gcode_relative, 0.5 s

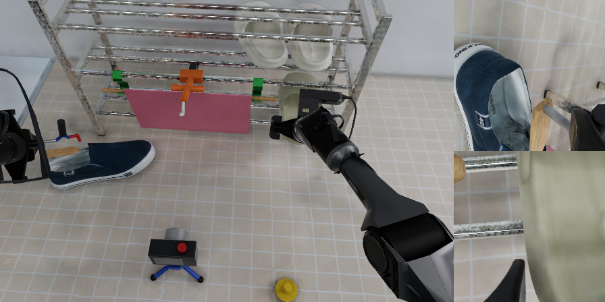R 563 -125 93, 61 -3 -79, -5 -100 0, 99. L 423 469 162, 67 12 -74, 72 16 68, 15. Camera 10 11 764, 58 5 -81, 8 -100 0

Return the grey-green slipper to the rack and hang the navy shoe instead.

T1 G91 G1 X-24.6 Y-0.2 Z29.1 A0.0 B0.0 C0.0 S99.6
T2 G91 G1 X8.4 Y-18.0 Z-18.9 A0.0 B-0.1 C1.0 S0.0
